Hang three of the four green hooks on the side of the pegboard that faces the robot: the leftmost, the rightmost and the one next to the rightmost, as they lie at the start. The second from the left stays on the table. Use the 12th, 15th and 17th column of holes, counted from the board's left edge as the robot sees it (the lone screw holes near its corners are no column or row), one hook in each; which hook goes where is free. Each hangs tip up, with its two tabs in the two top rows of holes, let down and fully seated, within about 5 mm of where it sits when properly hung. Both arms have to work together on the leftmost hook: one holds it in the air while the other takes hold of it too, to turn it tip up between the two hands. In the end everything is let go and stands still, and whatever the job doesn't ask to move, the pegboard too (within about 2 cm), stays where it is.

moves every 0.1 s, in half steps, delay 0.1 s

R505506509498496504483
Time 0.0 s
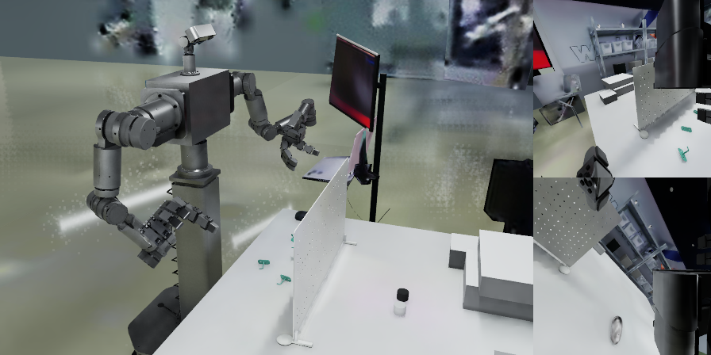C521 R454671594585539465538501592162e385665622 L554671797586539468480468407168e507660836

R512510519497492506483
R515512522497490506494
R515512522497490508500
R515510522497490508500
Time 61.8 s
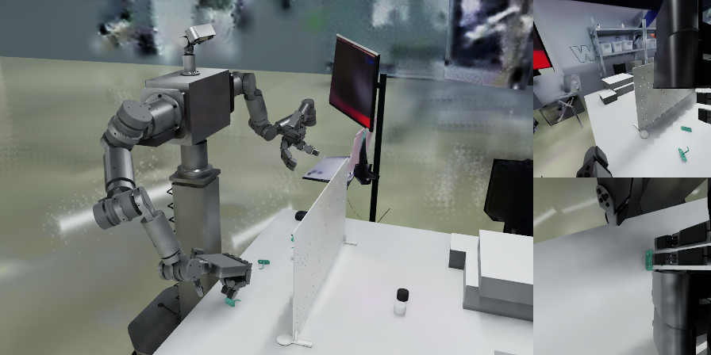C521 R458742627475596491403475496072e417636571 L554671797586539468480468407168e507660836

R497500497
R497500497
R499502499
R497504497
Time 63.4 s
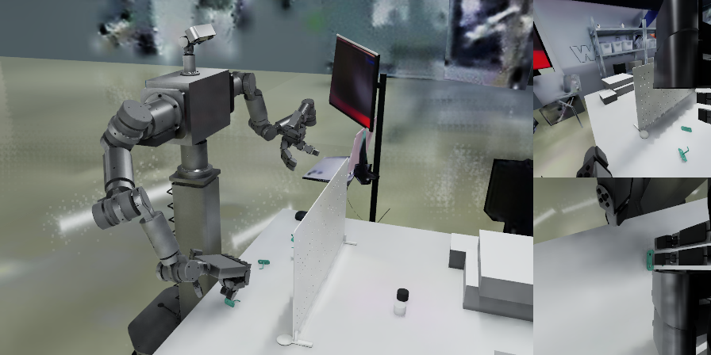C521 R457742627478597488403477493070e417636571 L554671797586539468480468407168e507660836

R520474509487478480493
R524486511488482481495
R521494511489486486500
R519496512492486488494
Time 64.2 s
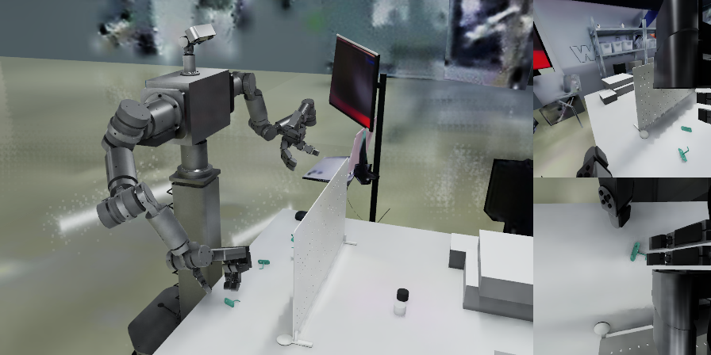C521 R464739631502596471404494473058e420633571 L554671797586539468480468407168e507660836

R511504506493492493494e521498508
R510506507495492494494e524498508
R508504506496492493500
R508504506496494493500
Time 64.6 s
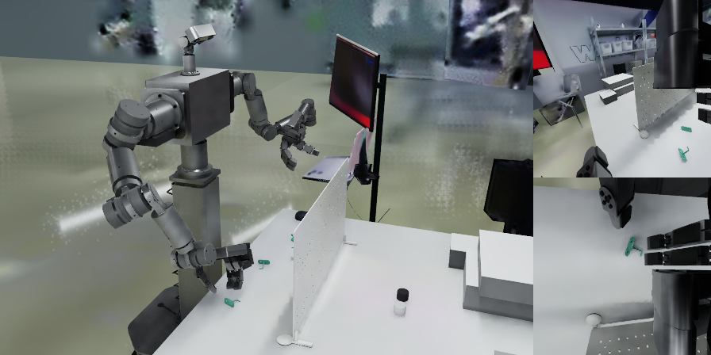C521 R467739631509594468405499469053e423634572 L554671797586539468480468407168e507660836

R507504504496496496500
R507504504497494497500
R506504503497494497500
R506502503496496496500
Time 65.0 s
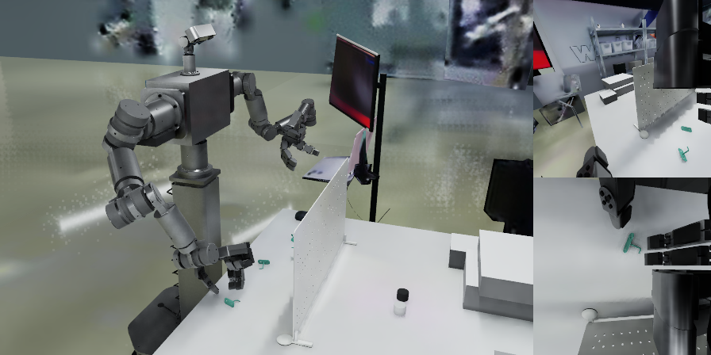C521 R468740632514593465406501465053e425634573 L554671797586539468480468407168e507660836

R506502503
R503502503499496496494
R503504503497494494494
R501504501497496497500e514500506
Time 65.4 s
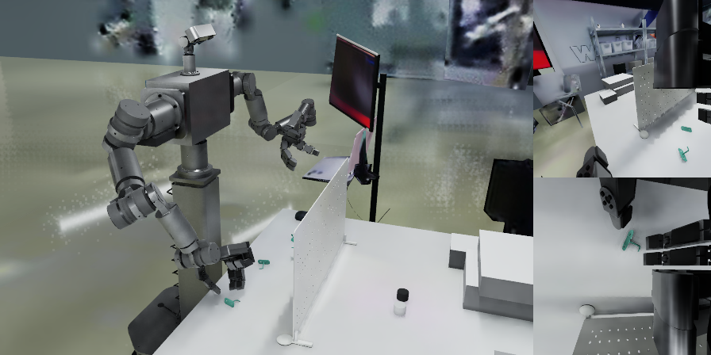C521 R469741632518591463408503462048e426635574 L554671797586539468480468407168e507660836

R501504501497496497500e514498506
R503504500496496496500
R503504503497496494500
R503504503499496496500
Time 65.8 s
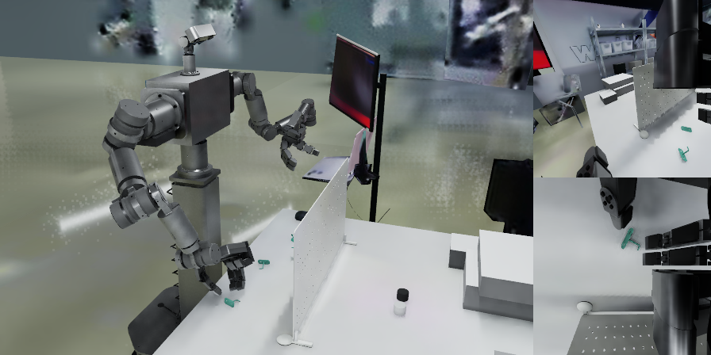C521 R470742633523590462409506459048e427635574 L554671797586539468480468407168e507660836

R501504501497496497500
R501504501497496497500
R501504501497496497500
R503504503496494496500
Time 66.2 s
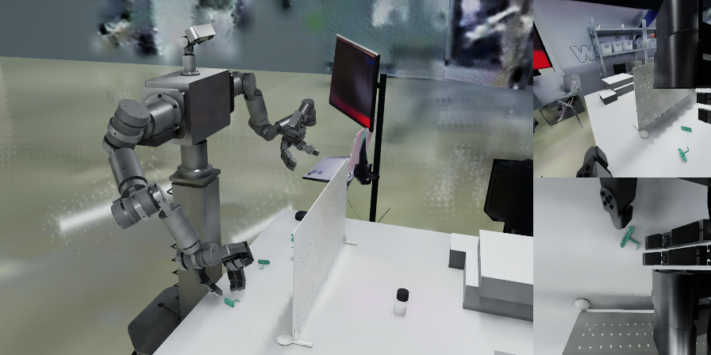C521 R471742633526588461410507456048e428635575 L554671797586539468480468407168e507660836

hold
hold
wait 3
R500506500
R500510500
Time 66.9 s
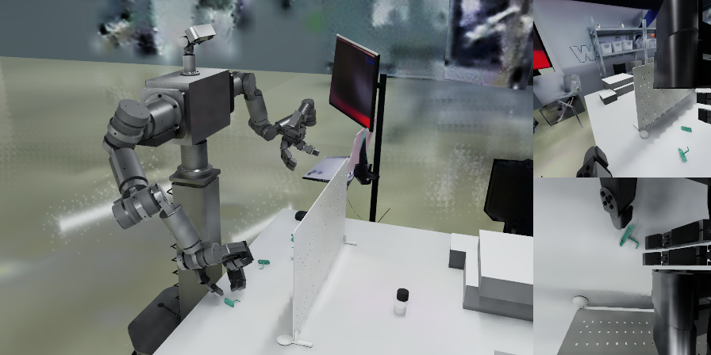C521 R471743633528588460411508455048e428636576 L554671797586539468480468407168e507660836

R500512500
R500510500
R500510500
R500508500
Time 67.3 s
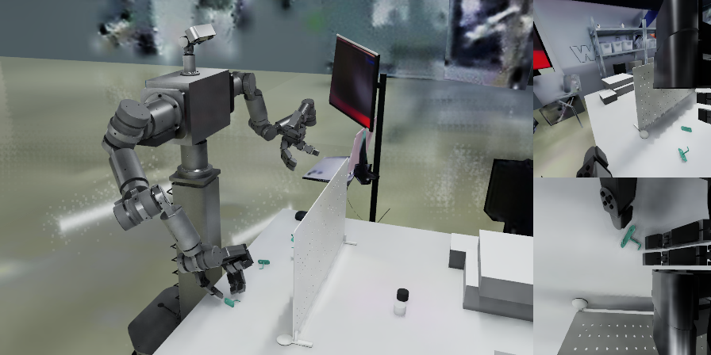C521 R471746633528587460411507454048e429638577 L554671797586539468480468407168e507660836

R499508501
R500508500
R499508501
R500506500
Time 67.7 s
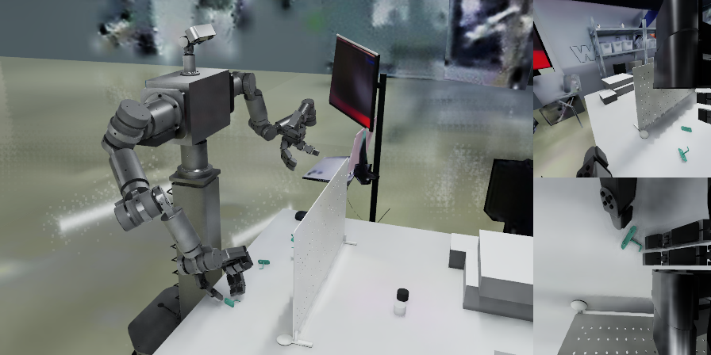C521 R471747633528587460411507454048e429639578 L554671797586539468480468407168e507660836

Re511500506
R500504500e511500506
R500506500
R500504500
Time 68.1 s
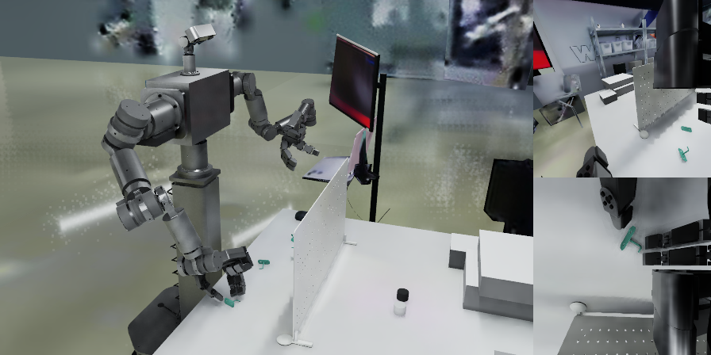C521 R471748633528588460411508455048e430639579 L554671797586539468480468407168e507660836

R500504500
R499504501
R500506500
R500506500
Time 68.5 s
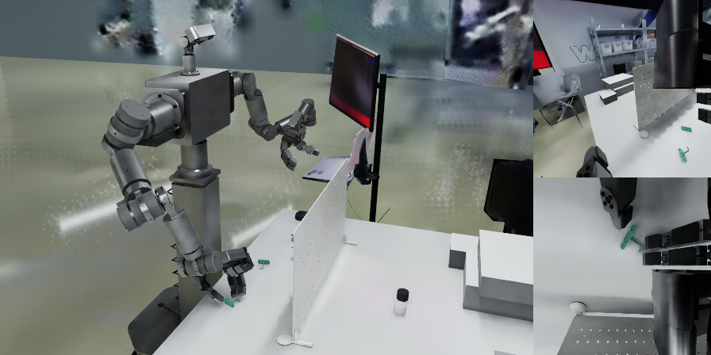C521 R471749633528587460411508454048e430640580 L554671797586539468480468407168e507660836

R499504501
R499504501
R500504500
hold
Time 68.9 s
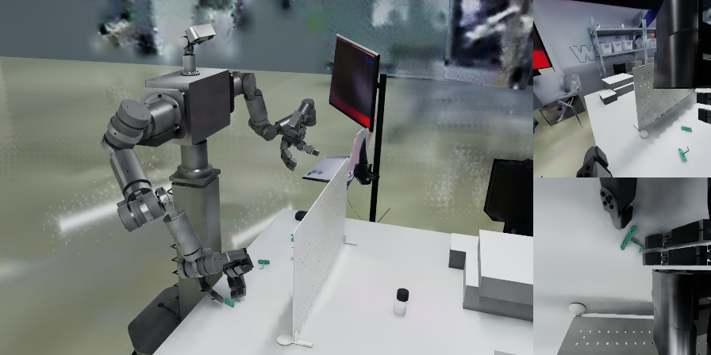C521 R471749633528587461411508454048e430641581 L554671797586539468480468407168e507660836

hold
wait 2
R500502500501500499485
R500506500501500499485
R499506501500500500495
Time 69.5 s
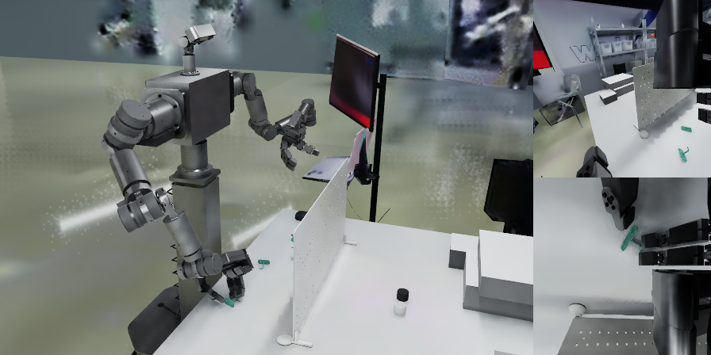C521 R471751633529587460411508454033e430641581 L554671797586539468480468407168e507660836

R500504503
R500504500
R500504500
R500504500500500500491
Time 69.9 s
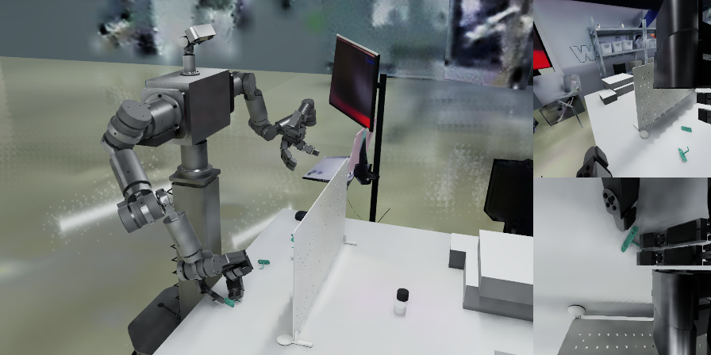C521 R471751633529587460412508454033e430642582 L554671797586539468480468407168e507660836

R500504500500500500491
R500504500
R501504501
R500504503
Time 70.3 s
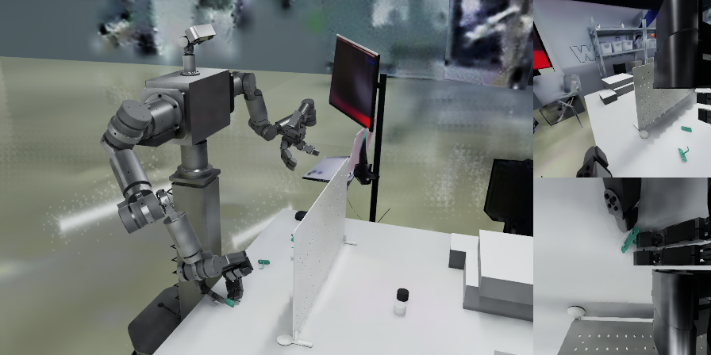C521 R471752633528587460411508454025e430643583 L554671797586539468480468407168e507660836

R499504501501500499490
R500504500501500499490
R500506500
hold
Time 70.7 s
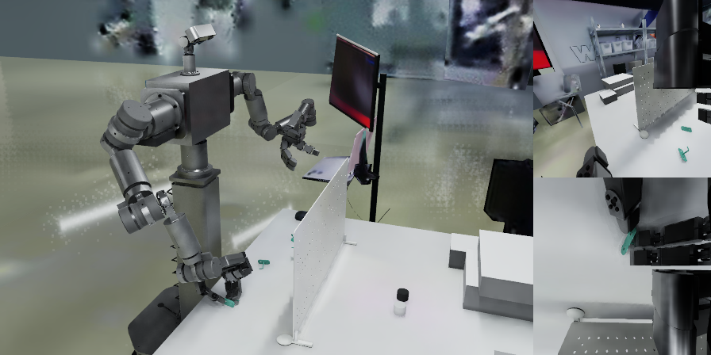C521 R470753633529587461412509454017e430644584 L554671797586539468480468407168e507660836

hold
hold
R500500500500500500492
R500500500500500500492
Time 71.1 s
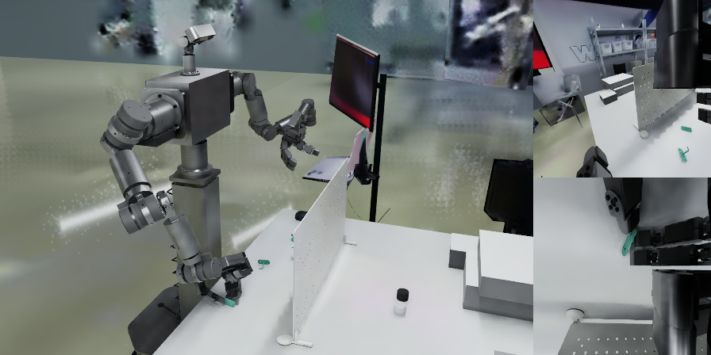C521 R470753633528588461411508454009e430644584 L554671797586539468480468407168e507660836

hold
hold
hold
hold
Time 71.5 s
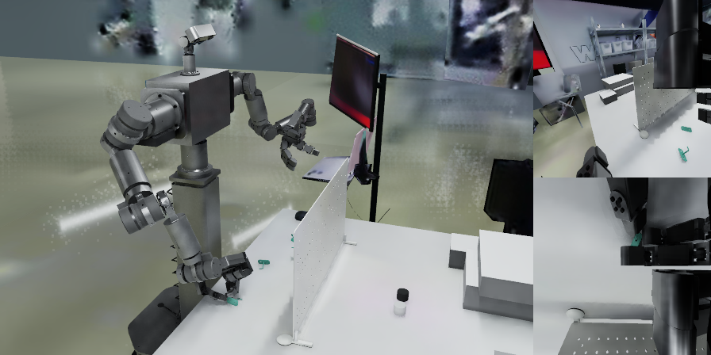C521 R471753633528587461411508454005e430644584 L554671797586539468480468407168e507660836

hold
hold
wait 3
R500498500500500500518
R500496500500500500518
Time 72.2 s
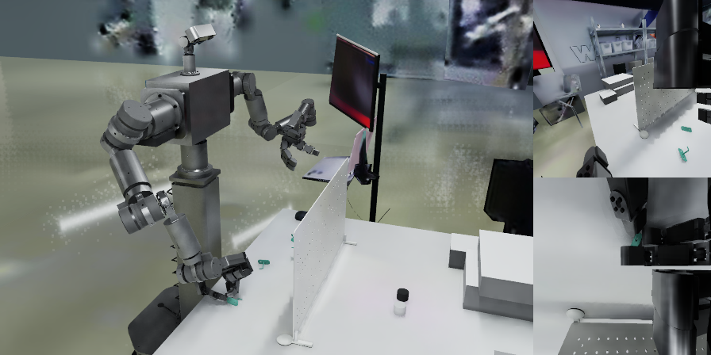C521 R471753633529587461411509454009e430644584 L554671797586539468480468407168e507660836

R500492500500500500523
R500488500500500500514
R500480500500500500514
R500474500500500500509
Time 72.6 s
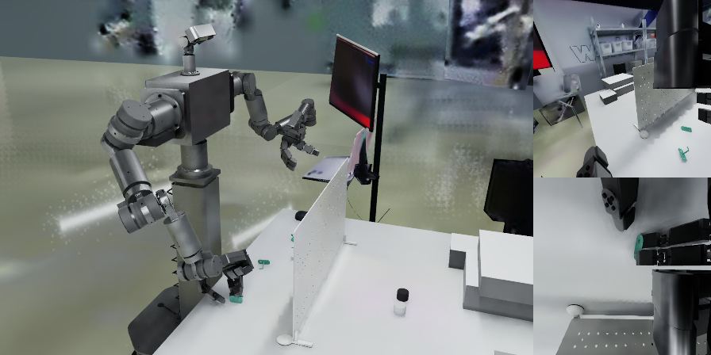C521 R471751634529587461412510454038e430642582 L554671797586539468480468407168e507660836

R501470499
R501466499
R500480497
R501494499
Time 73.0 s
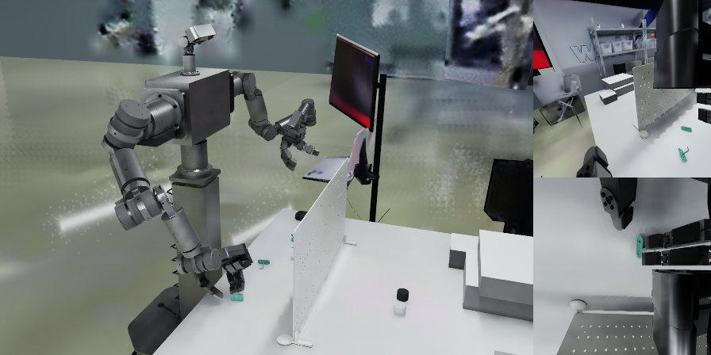C521 R470745634528588462411509455046e429638578 L554671797586539468480468407168e507660836

hold
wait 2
R503494503495486494500
R508488506489472488500
R514486509488468487500
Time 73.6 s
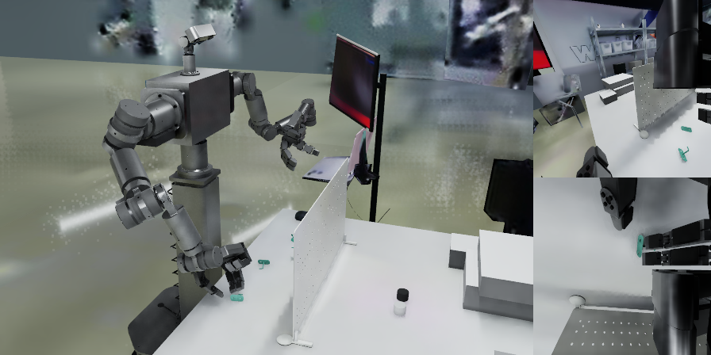C521 R471744634534586461415510448046e431636577 L554671797586539468480468407168e507660836

R514488509488468487500
R510492507490474490500
R507496507493480493500e535486517
R507498504493482493500e533486518
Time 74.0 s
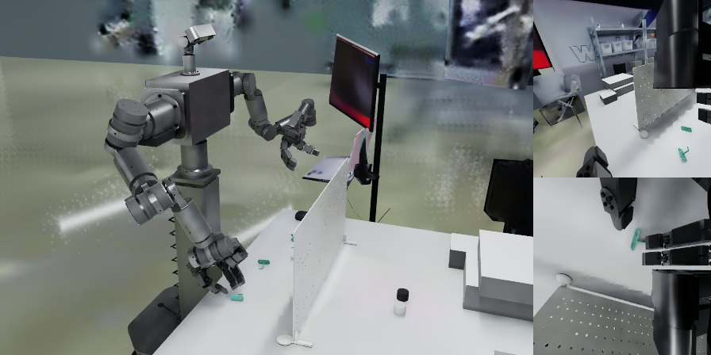C521 R473742636550578463430511429046e437633580 L554671797586539468480468407168e507660836

R506498503495484494500
R503498503497492497500
R503498503497494497500
R506500503496490496500
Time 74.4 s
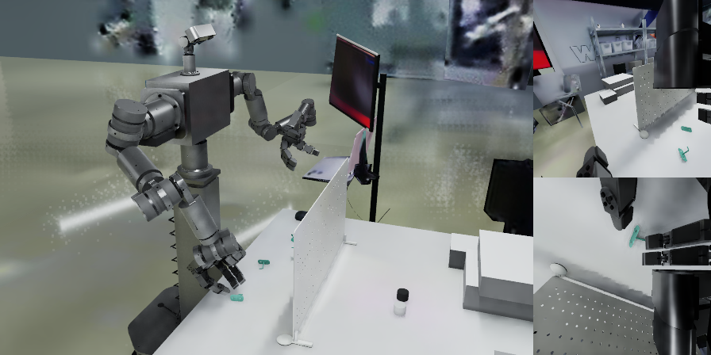C521 R474742636555576465436511424046e442631582 L554671797586539468480468407168e507660836

R504500504496488496500e525492518
R503500503496488496500e525490518
R504500502495488494500
R503500503496490496500
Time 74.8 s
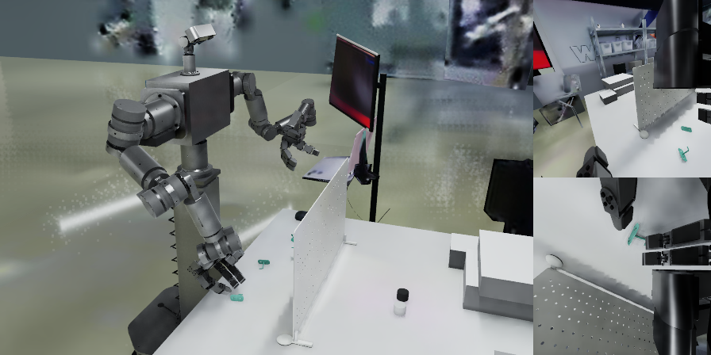C521 R475742637560573468443511419046e445630584 L554671797586539468480468407168e507660836

R503500503497492497500
R503500503496490496500
R504500502496488496500e521494519
R506502503496488496500e522494521
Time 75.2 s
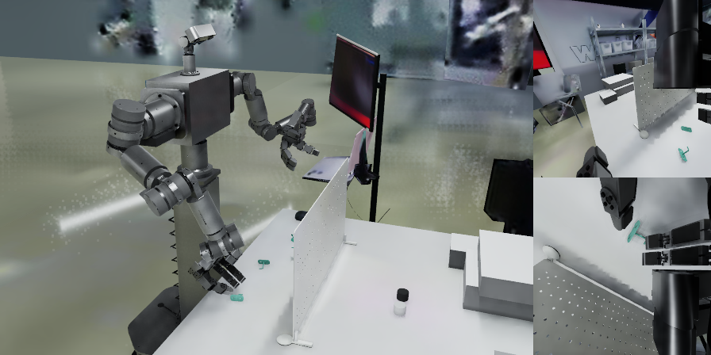C521 R475742638565570471451510414046e448629586 L554671797586539468480468407168e507660836

R506502503496490496500
R503500503496490496500
R501500501497494497500
hold
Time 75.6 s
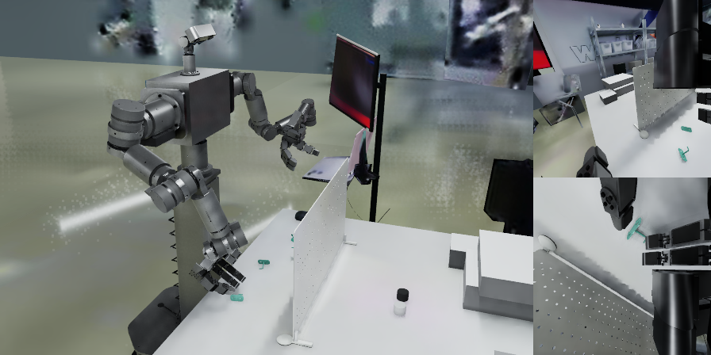C521 R476742638569567473456509411046e450628589 L554671797586539468480468407168e507660836

hold
hold
R500506500
R500512500
R500512500
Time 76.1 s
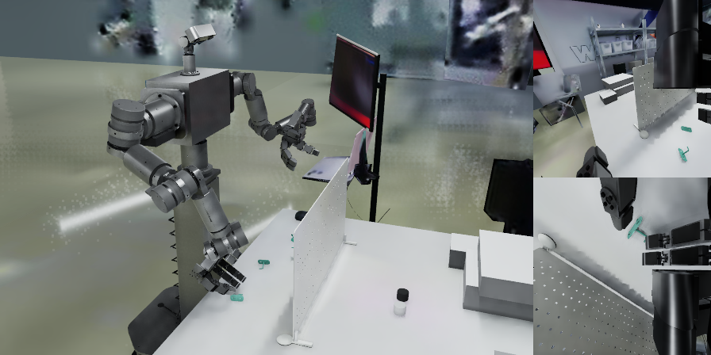C521 R476743638570567473456509410046e450629590 L554671797586539468480468407168e507660836

R500512500
R500510500500500500494e508508517
R500510500500500500494e508506517
R499510499
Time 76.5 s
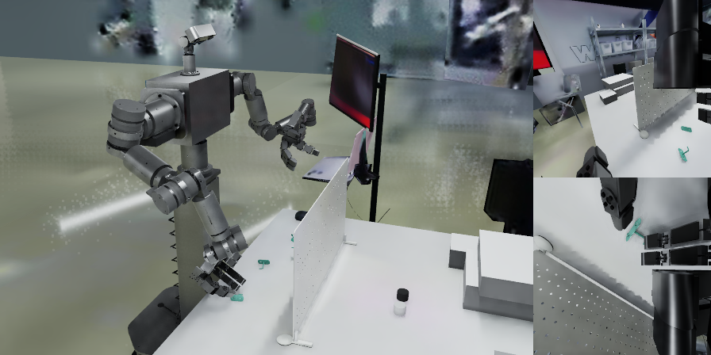C521 R476745638569567474457509410042e450631592 L554671797586539468480468407168e507660836

R500508500
R500508500
R500506500
R500504500
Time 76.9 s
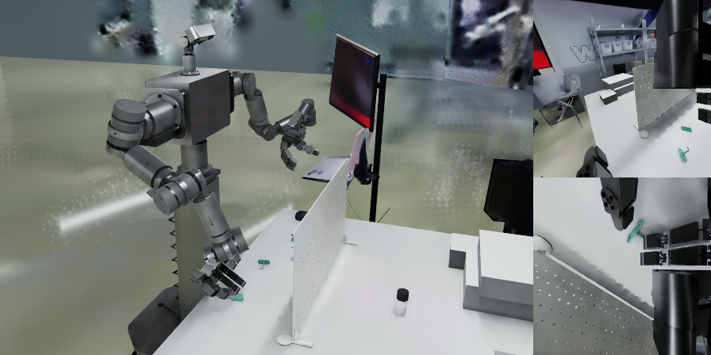C521 R477747637570566473457509410042e451632593 L554671797586539468480468407168e507660836

R500504500
R500506500
R499506501
R500504500
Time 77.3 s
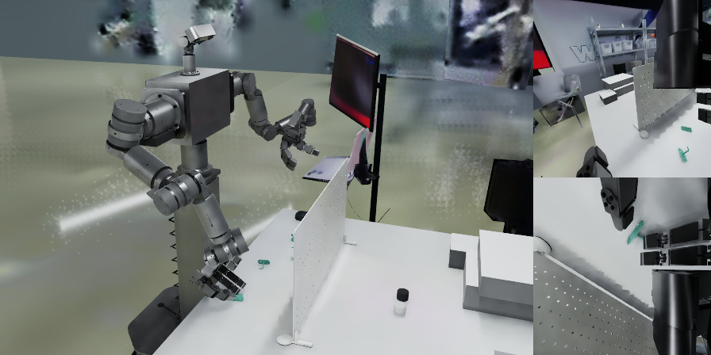C521 R476748637570566473457509410042e450633594 L554671797586539468480468407168e507660836

R500504500
R500506500
R499506501
R500504500e505502511
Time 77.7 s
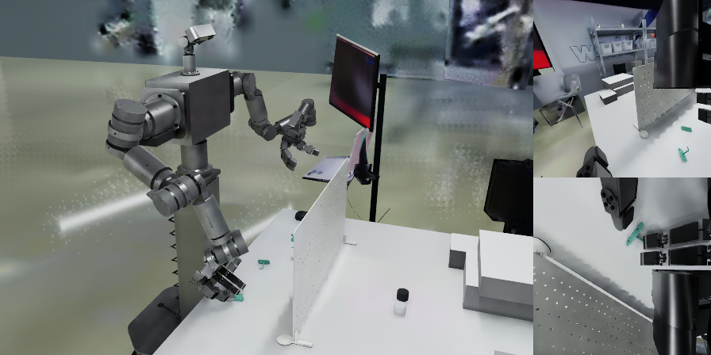C521 R476749637570566473457509410041e450634595 L554671797586539468480468407168e507660836

R500504500e505502511
R499506499
hold
hold
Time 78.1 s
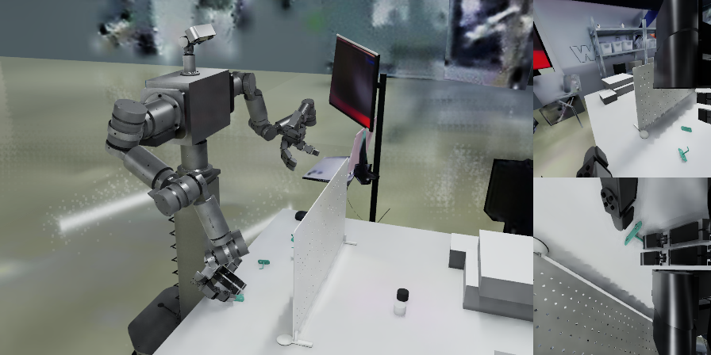C521 R477749638570566474457510410041e450635596 L554671797586539468480468407168e507660836

hold
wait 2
R500502500500500500491
R500502497499500501491
R500504497499500501488
